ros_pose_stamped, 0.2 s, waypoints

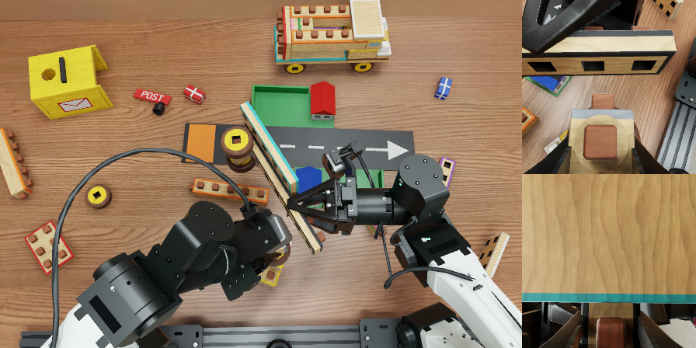R 199 -18 252, 4 100 -8, -5 -8 -100, 31. L 138 25 248, 27 -70 -66, -90 -43 8, 31. Camera 18 44 908, 34 -2 -94, -3 -100 1
right_pose: {position: {x: 0.1990, y: -0.0178, z: 0.2523}, orientation: {x: -0.735, y: 0.035, z: 0.002, w: 0.677}}
right_gripper: {position: 0.0312}
left_pose: {position: {x: 0.1385, y: 0.0245, z: 0.2475}, orientation: {x: 0.780, y: -0.471, z: 0.327, w: 0.251}}
left_gripper: {position: 0.0306}

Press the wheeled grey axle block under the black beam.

right_pose: {position: {x: 0.1990, y: -0.0178, z: 0.2522}, orientation: {x: -0.735, y: 0.035, z: 0.002, w: 0.677}}
right_gripper: {position: 0.0172}
left_pose: {position: {x: 0.1442, y: 0.0254, z: 0.2506}, orientation: {x: 0.785, y: -0.460, z: 0.337, w: 0.243}}
left_gripper: {position: 0.0176}
